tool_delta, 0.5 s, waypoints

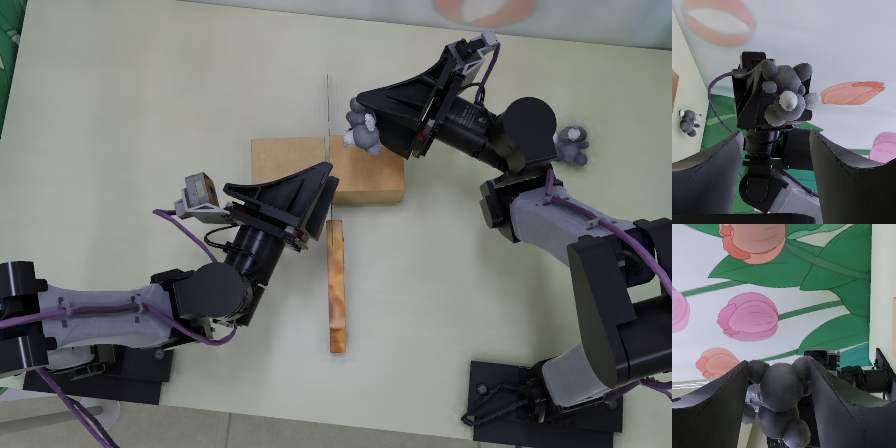R 35 775 300, -89 -4 45, -12 98 -15, 45. L -17 785 216, 40 -3 91, -14 -99 4, 50. Camera 978, 0 98 20, 100 0 0

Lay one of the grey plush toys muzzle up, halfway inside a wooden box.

R500500500500500500484 L502508505498495498501
